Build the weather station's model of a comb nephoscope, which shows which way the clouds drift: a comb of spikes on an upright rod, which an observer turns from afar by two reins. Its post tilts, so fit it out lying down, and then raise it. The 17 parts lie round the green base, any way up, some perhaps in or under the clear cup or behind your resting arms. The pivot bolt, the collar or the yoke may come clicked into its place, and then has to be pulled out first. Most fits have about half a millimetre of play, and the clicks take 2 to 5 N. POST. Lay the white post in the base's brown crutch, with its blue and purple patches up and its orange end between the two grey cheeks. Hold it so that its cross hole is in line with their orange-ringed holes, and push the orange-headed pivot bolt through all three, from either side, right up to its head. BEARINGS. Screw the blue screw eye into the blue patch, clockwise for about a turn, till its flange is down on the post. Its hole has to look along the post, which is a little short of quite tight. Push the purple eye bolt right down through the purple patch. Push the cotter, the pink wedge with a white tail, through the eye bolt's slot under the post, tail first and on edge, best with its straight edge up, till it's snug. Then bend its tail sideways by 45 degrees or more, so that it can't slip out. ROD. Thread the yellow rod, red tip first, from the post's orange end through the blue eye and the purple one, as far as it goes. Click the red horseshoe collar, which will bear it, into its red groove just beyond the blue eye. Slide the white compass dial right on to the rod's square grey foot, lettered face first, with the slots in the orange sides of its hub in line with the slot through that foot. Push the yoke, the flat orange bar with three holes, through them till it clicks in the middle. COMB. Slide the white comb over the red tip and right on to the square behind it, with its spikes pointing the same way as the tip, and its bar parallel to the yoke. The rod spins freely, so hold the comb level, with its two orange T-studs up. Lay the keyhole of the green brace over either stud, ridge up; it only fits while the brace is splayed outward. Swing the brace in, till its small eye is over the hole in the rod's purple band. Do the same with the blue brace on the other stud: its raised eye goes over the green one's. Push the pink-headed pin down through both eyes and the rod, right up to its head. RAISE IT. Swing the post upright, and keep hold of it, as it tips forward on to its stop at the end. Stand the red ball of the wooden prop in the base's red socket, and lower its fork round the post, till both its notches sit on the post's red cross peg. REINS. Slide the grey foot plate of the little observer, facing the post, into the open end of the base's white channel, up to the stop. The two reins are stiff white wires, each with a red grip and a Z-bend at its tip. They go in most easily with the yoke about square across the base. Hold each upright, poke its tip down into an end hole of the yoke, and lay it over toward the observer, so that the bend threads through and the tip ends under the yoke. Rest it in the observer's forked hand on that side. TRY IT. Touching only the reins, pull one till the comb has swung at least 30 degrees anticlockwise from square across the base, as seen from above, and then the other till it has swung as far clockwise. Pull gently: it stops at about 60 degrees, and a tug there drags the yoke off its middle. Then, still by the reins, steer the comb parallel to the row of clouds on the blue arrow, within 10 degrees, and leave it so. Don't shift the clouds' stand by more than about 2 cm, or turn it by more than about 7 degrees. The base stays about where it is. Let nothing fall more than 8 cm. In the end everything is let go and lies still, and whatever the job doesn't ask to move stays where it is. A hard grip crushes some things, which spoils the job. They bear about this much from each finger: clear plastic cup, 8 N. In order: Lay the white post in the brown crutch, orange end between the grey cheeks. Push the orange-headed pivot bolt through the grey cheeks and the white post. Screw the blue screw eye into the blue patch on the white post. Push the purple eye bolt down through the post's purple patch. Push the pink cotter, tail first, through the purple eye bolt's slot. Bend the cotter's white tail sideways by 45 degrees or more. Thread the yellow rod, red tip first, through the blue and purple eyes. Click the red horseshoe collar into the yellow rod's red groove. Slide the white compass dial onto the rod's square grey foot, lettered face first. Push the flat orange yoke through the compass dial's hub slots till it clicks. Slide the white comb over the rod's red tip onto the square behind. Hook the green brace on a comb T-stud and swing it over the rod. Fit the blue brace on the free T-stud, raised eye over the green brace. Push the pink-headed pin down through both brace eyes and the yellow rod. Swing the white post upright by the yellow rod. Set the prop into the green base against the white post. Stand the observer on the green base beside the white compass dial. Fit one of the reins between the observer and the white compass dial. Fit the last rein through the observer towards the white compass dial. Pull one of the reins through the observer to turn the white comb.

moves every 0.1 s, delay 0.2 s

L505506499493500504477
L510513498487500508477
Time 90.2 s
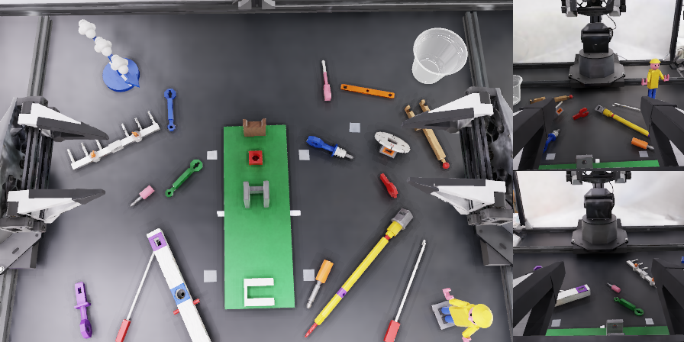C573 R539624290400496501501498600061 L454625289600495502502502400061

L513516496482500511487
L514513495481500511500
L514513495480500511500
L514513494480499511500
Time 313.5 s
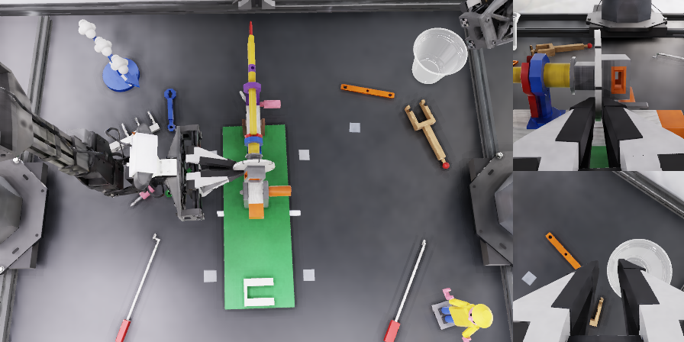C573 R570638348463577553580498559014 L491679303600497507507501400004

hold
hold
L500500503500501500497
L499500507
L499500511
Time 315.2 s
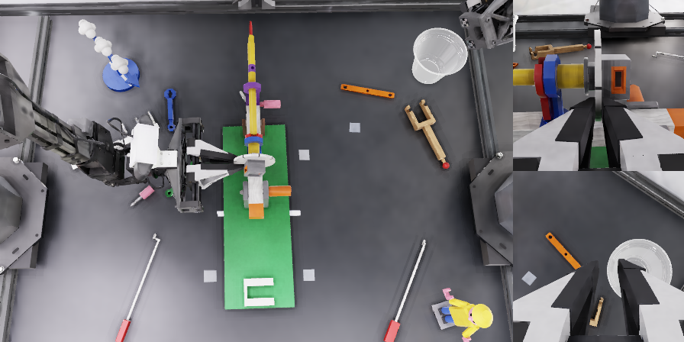C573 R570638348463577553580498559014 L491679305600497504504502400004

L499500503
L499500503
L499500504
L499500503
L500500503
L499500502
hold
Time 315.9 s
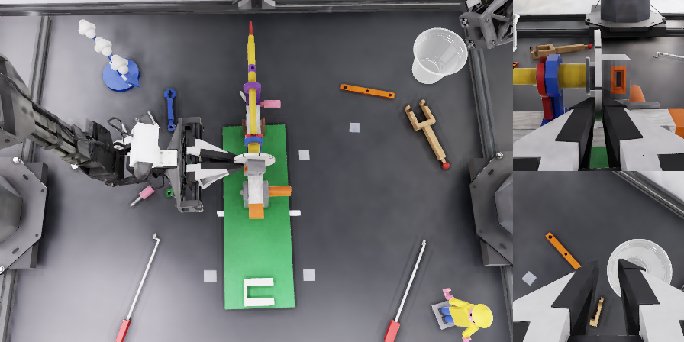C573 R570638348463577553580498559014 L491679306600497504504501400004

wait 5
L501500501
hold
L500501501
L499501502
L499500502
L499500502
L499500502
L501499501
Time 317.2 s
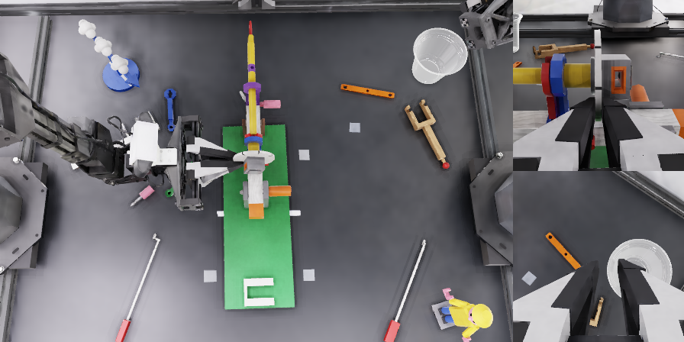C573 R570638348463577553580498559014 L491679307600497505505501400004

L501500502
L501501502
L500501502
L499501502
L499500502
L499499502
L500499502
L501499502
L501499502
L500500502
L500500502
L500500502
L500500502
L500500502
L500500502
L500500502
L500500502
L500500502
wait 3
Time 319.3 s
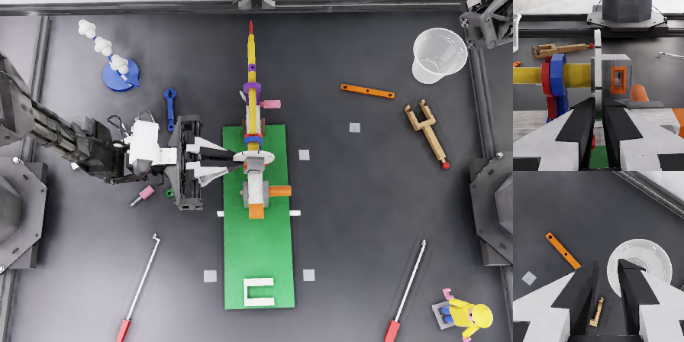C573 R570638348463577553580498559014 L491679307600497504504501400004

hold
hold
L500500500
L500500498500500500497
L500500500
L500500501
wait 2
L500500500
L501500498
hold
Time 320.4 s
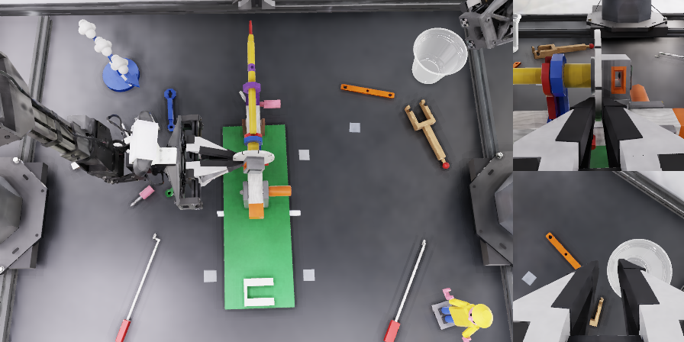C573 R570638348463577553580498559014 L491679307600497504504501400004

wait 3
L501500498
L500501498
hold
L501501499500500494497
L502502499500500488497
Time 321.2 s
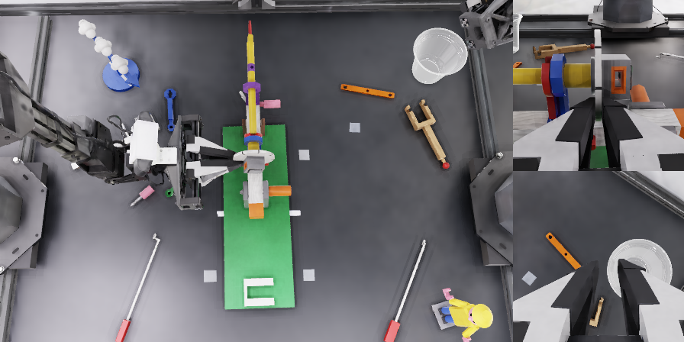C573 R570638348463577553580498559014 L491679307600497504504501400004

L502502499501500485497
L502503500501500484497
L501502499501500490497
L500501500501500495497
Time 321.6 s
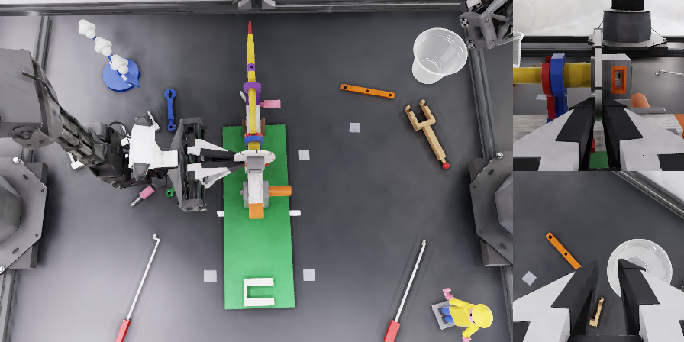C573 R570638348463577553580498559014 L492680307598483505505500400004

hold
hold
hold
hold
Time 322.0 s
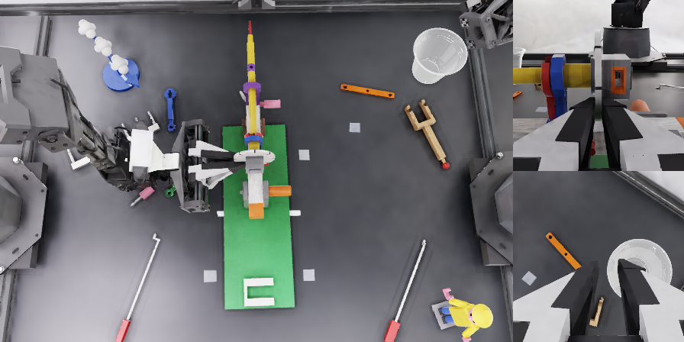C573 R570638348463577553580498559014 L493680307597476505505500400004

L499501499500501501514
hold
hold
L500499497500501500492
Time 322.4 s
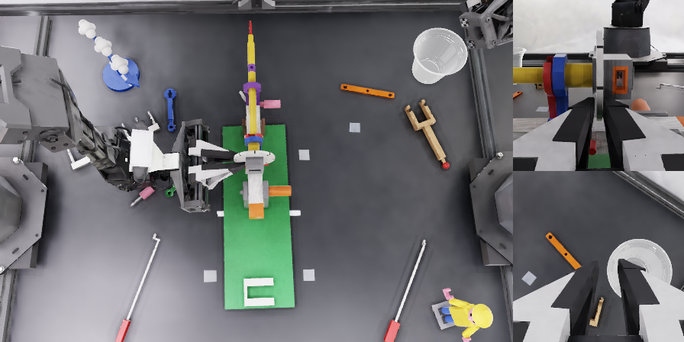C573 R570638348463577553580498559014 L493680307597476505505500400010

L500499496500501500491
L500499497
hold
hold
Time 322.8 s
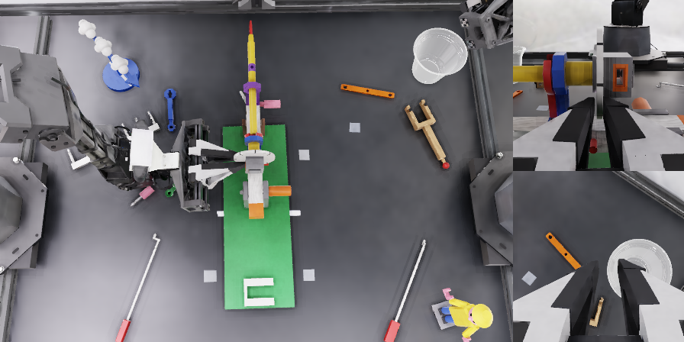C573 R570638348463577553580498559014 L493680307597477504504500400006

hold
L500499499500500499508
L500499500500500499508
L500499499500500499505
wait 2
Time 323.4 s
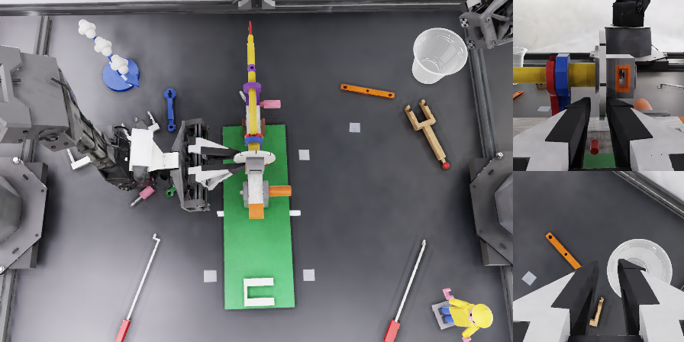C573 R570638348463577553580498559014 L493680307597476505505500400012

hold
L496495499
L491490499
L486482499
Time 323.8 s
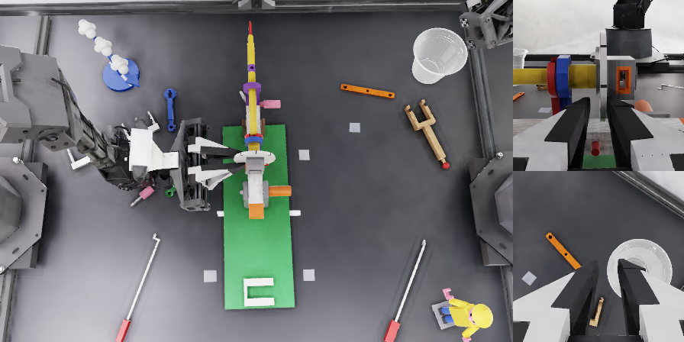C573 R570638348463577553580498559014 L492680307597476505505500400012

L484475500
L488481502
L494489503
L498495503
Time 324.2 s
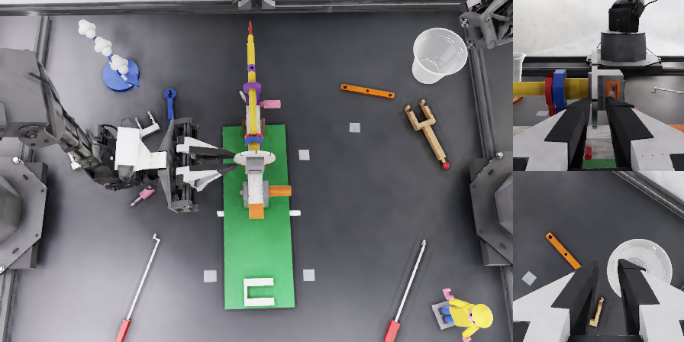C573 R570638348463577553580498559014 L488675306597476504504500400012

L500497503
L500496503
L500496504
L500497503
L500499502
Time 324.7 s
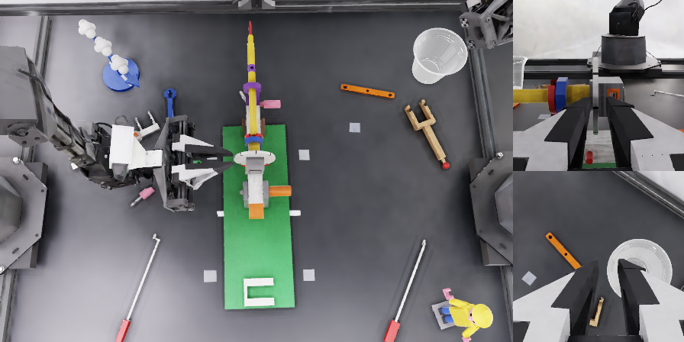C573 R570638348463577553580498559014 L487674306597476504504500400012

hold
hold
R495512500497496496510
R490523499495491492510
R487533499494487489506
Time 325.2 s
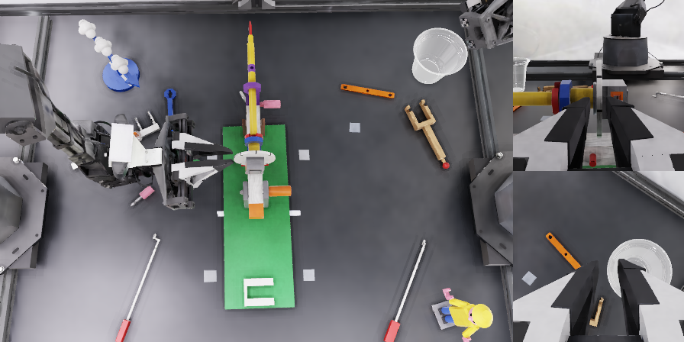C573 R570639348463577552580498560016 L487673307597476505505500400012

R484537498492485488500
R483539497491485487500
R484539497491486487500
R483537497492485488500
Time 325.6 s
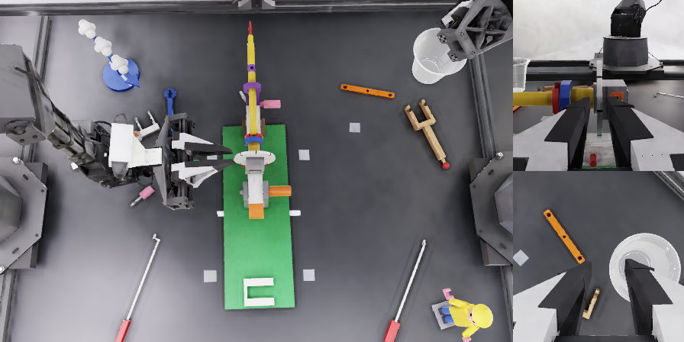C573 R567649349467585541570493571023 L487673307597476505505500400012

R483535499493485488500
R483534499493486488500
R483534499493485488500
R483534498492485488500
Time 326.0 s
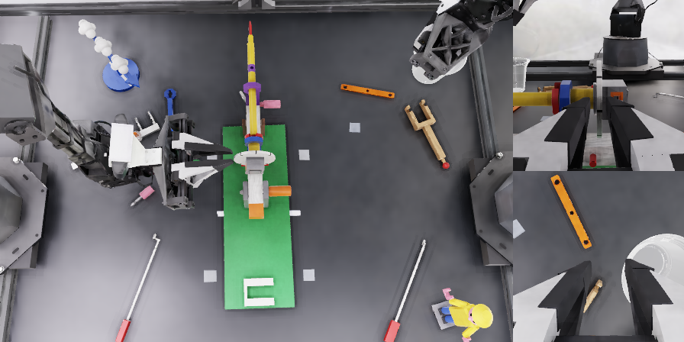C573 R562663348476593526556491583023 L487673307597476505505500400012

R484534498492485488500
R489521498495490493500
R490518498496491494500
R490518498496491493500
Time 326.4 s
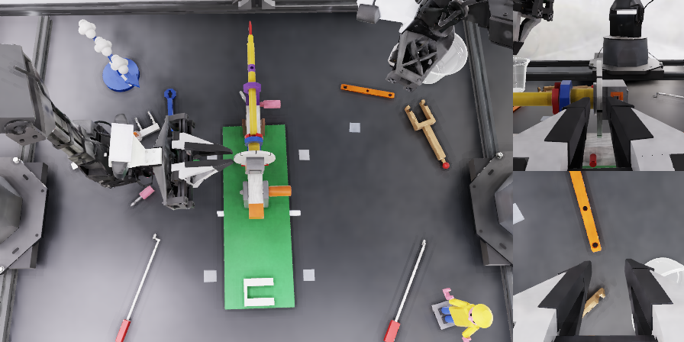C573 R558675348486598514540492592023 L487673307597476505505500400012

R490519498496491493500
R492512497497493495500
R494509498498494496500
R494508499498494497500
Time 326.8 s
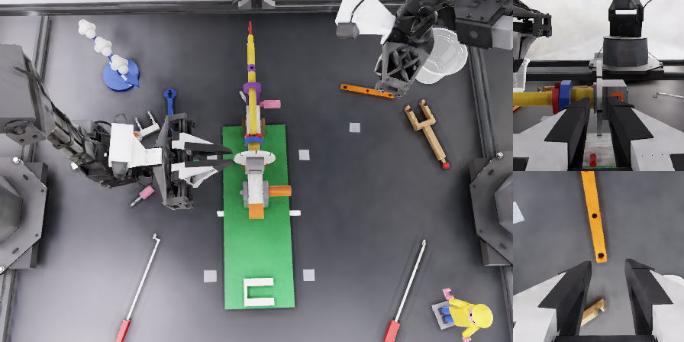C573 R555682348493599508530495595023 L487673307597476505505500400012

R493508498498494497500
R494506498498495497500
R495505498498496497500
R495505498498496497500
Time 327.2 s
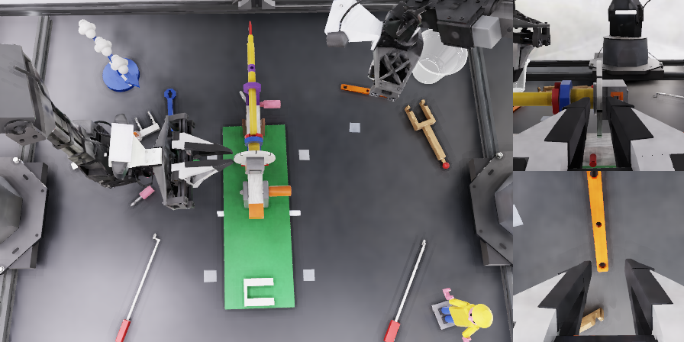C573 R554686348497600505525496597023 L487673307597476505505500400012

R495504498499496498500
R495503498499496498500
R497501498499497499500
R497498498
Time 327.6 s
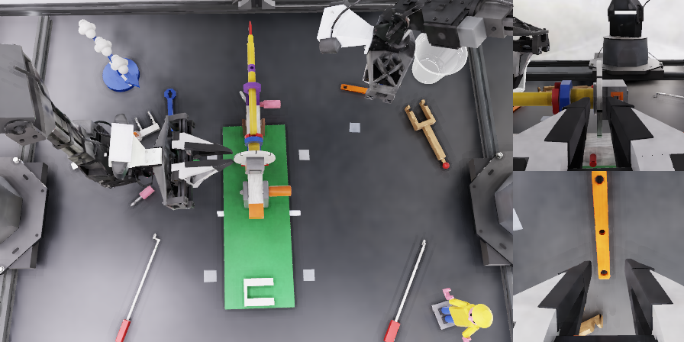C573 R553689348501600502522497598023 L487673307597476505505500400012

R498497498
R498497498
R498497498
R498497498
R498497498
R499498499
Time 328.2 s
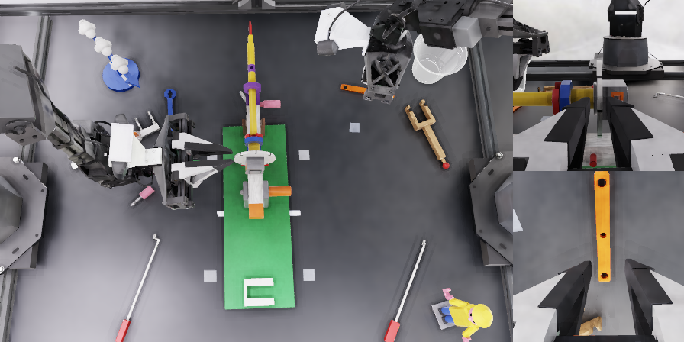C573 R553690348502600502520498598023 L487673307597476505505500400012

R499498500
R499497500
R499497500
R500498500
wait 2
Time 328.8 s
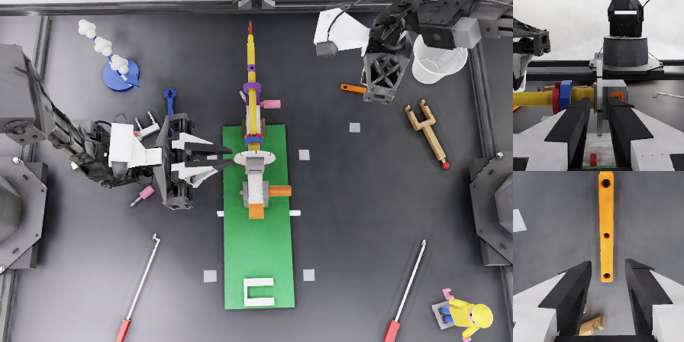C573 R552689347502600501519498598023 L487673307597476505505500400012

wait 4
R500511500
R500522500501499500500
R501528499
R503531497
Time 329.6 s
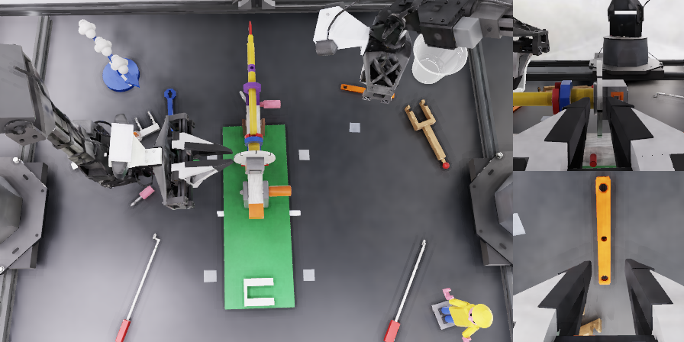C573 R551690348500600503519497598023 L487673307597476505505500400012

R504526496498500497500
R505522496498500497500
R505517495498500498500
R505515495
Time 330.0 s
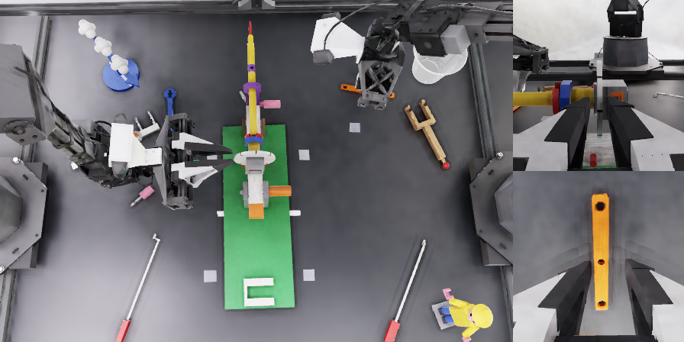C573 R551697349499600504518496598023 L487673307597476505505500400012

R505512495
R505510496498500497500
R505508496498500497500
R504507496
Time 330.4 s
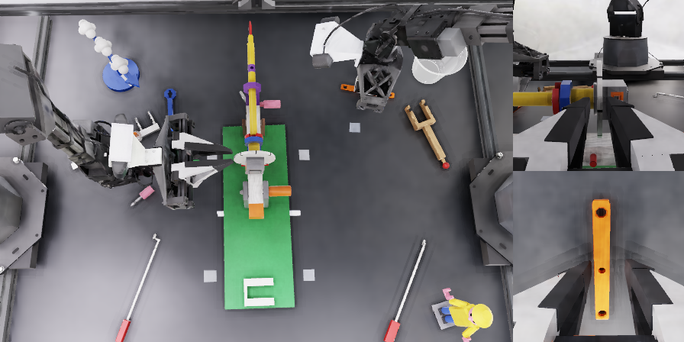C573 R551699349499600504518496598023 L487673307597476505505500400012

R504507496499501498476
R503507496499500498476
R503506496499500499488
R504506497
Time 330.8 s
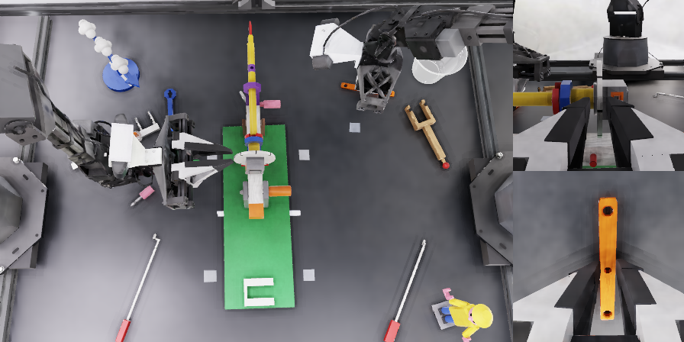C573 R551700348500600504518496598005 L487673307597476505505500400012

R504505497
R504505497
R504499497
R504492497
R504483498
R502476499
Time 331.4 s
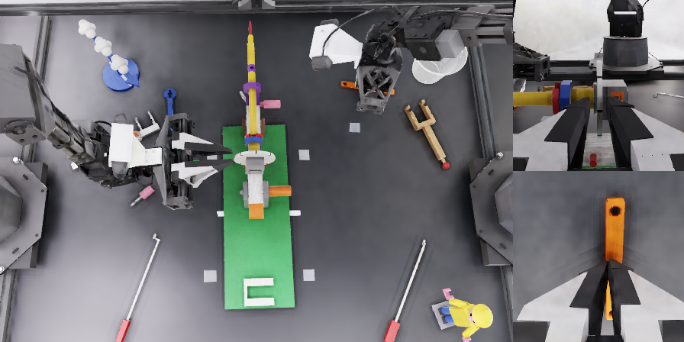C573 R551699348500600504518496598000 L487673307597476505505500400012

R500474502
R499474503
R498482503
R498489503
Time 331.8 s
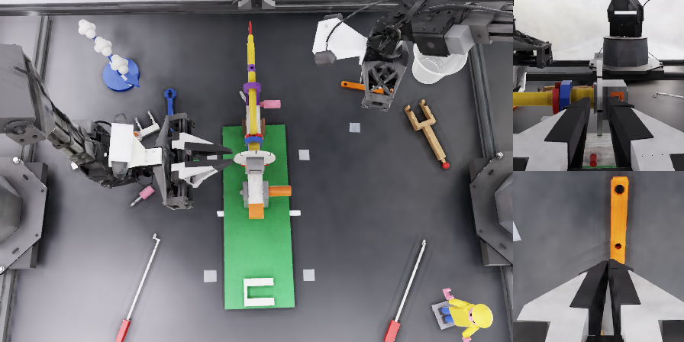C573 R553693347502600502518498598000 L487673307597476505505500400012

R498494503
R498494504
R498495503
R499496503
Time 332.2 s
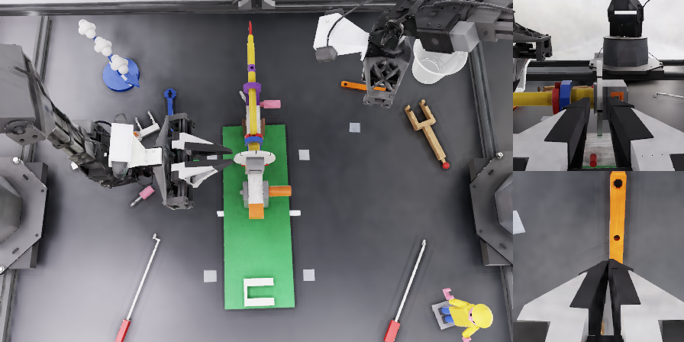C573 R553691347502600502518498598000 L487673307597476505505500400012

R500498502
hold
hold
hold
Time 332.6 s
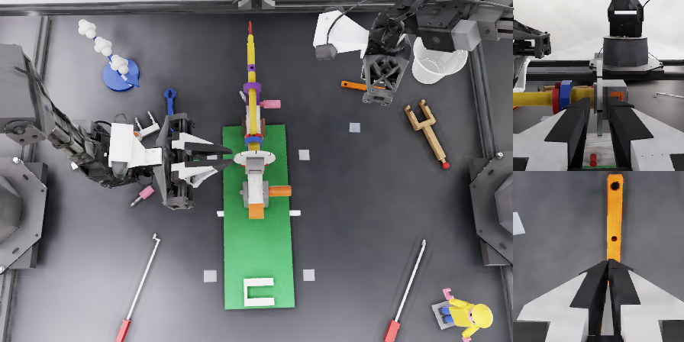C573 R552690347501600503518497598000 L487673307597476505505500400012

R500500500500500500525
R500500500500500500525
R500500501500500500517
hold
hold
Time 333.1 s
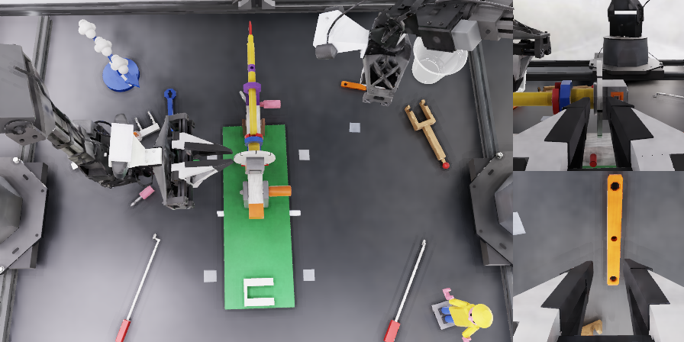C573 R552690347501600503518497598022 L487673307597476505505500400012

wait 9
R496499502
R492499503
R491499503
R492501501
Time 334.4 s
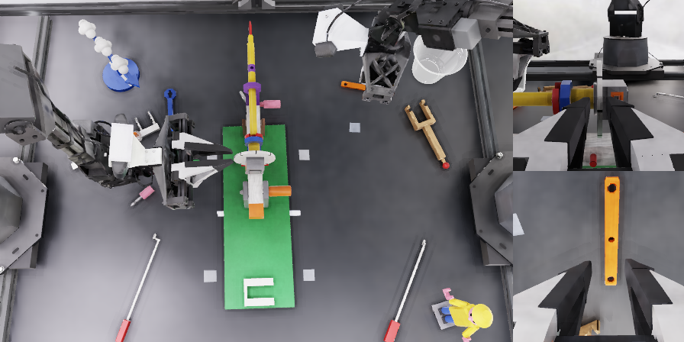C573 R551689348501600503518497598023 L487673307597476505505500400012

R492502500
R491502500500500499500
R490501500
R491501498
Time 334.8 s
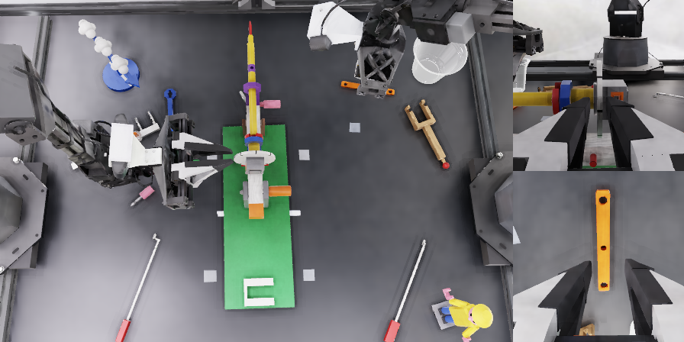C573 R549688350500600504518496598023 L487673307597476505505500400012

R493502498
R496503497
R497503497
R498503497
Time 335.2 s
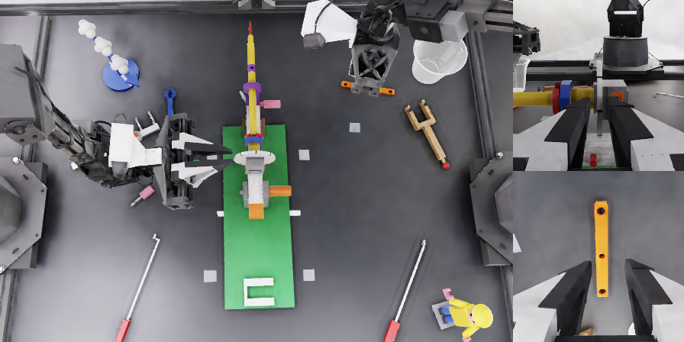C573 R547688351501600504518496598023 L487673307597476505505500400012

R498503496
R498503497
R498503497
R499502498
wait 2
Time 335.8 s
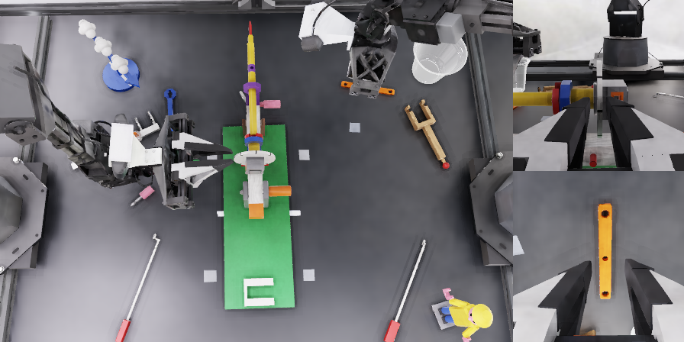C573 R546688350501600504518496598023 L487673307597476505505500400012

hold
R500511500
R500522501501500500500
R501527501
R503528498
R503522497
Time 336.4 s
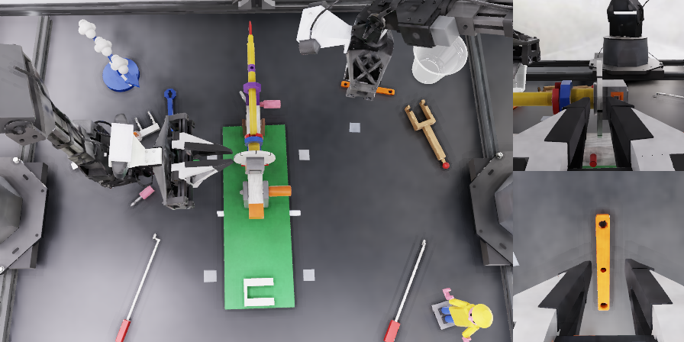C573 R546692351501600505518495598023 L487673307597476505505500400012

R504518498
R504513497
R504510498
R504506498
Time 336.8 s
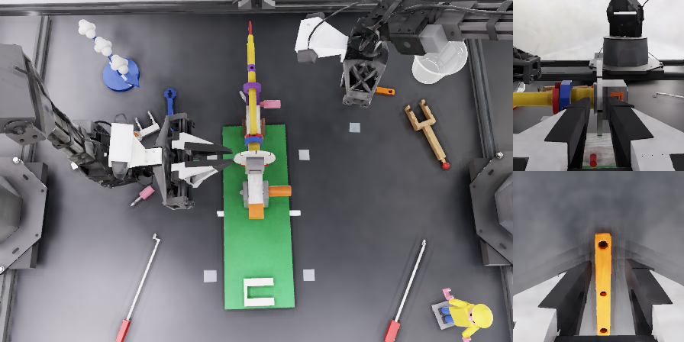C573 R545699351500600505518495598023 L487673307597476505505500400012

R504504497
R504503497
R504503497
R504503497500501499476
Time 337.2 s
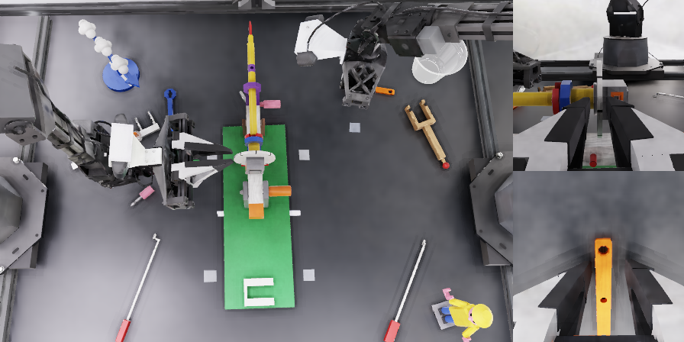C573 R545700351500600505518495598023 L487673307597476505505500400012

R504503498500501499476
R504503499499500499488
R504502499499500499490
R505503499499500499490
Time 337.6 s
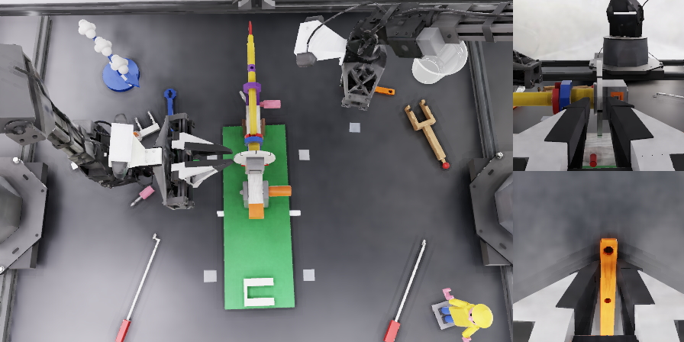C573 R545700351501600505518495598010 L487673307597476505505500400012

R503502499499500499490
R503495499
R503489499
R502481499
R500472501
R497469503
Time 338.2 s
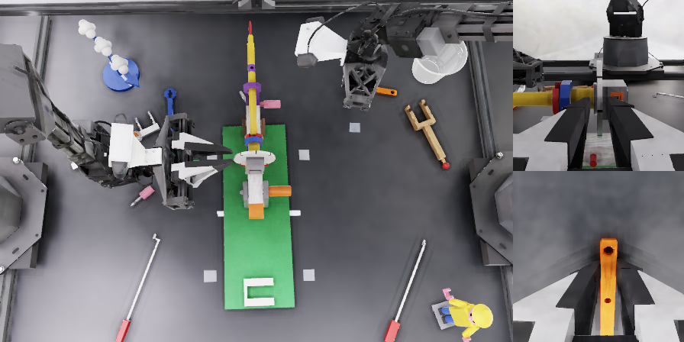C573 R547700350503600504518496598010 L487673307597476505505500400012

R496469505502500502490
R495477505502500503490
R495484505502500503490
R494488505502500503490
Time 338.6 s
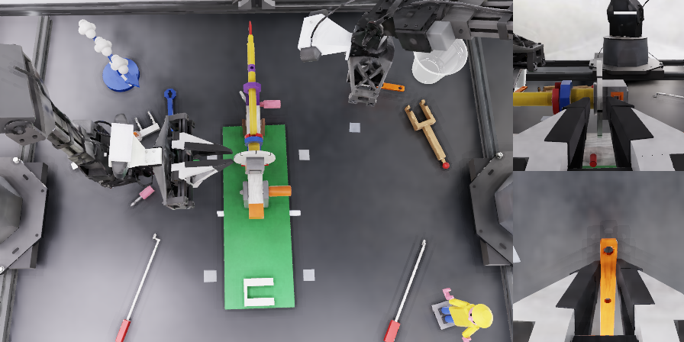C573 R548693349504600503519497598010 L487673307597476505505500400012

R495489505502500503490
R495489505502500503490
R494489506502500503490
R496492505
R498496503
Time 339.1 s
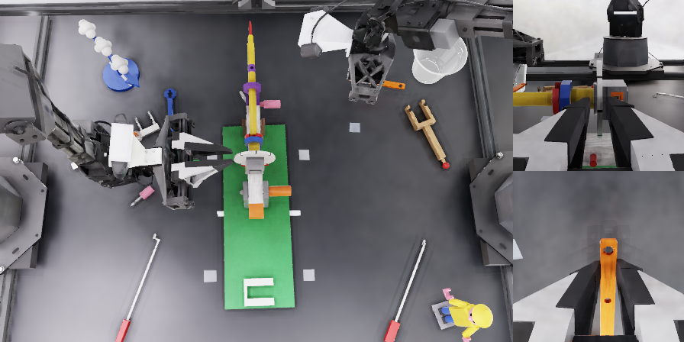C573 R547692349503600503519496598010 L487673307597476505505500400012

R499498501
hold
hold
hold
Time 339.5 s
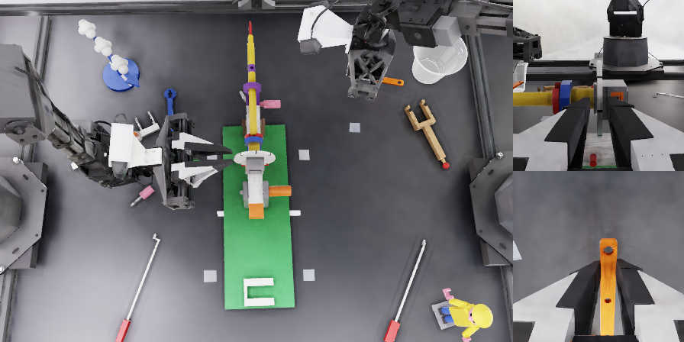C573 R546690350502600504519496598010 L487673307597476505505500400013

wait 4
R491490497506497500490 L492487503498500501505
R482480494511495499490 L484475507495501502505
R472470489515492499490 L476458511493501501500
R466465486518491499490 L472449514491501501500
R466463487519490498490 L474448517488501503500
R467464487519490498490 L477449521486501504500
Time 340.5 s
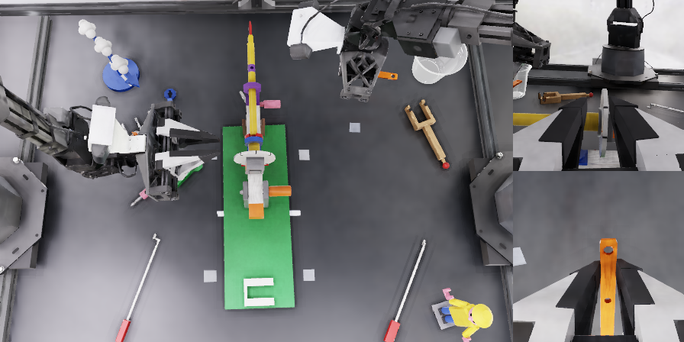C573 R540683349502598518514482597010 L481663309597477505503493400017

R469464489519491499490 L491464527484499504500
R470466490518492499490 L504478531484497505500
R477474493514494499490 L510489525488497504500
R478474493513494499490 L515490526488497503500
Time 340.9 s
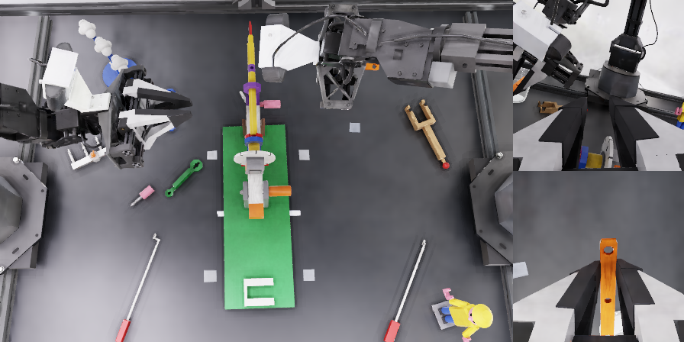C573 R529671346500592539503461592010 L475647316598482509504473404017

R476472493515494500490 L519490531486496503500
R478476493513495500490 L517491528488497502500
R476477490513494499490 L518491528488496502500
R475474491515494499490 L520490530487496502500
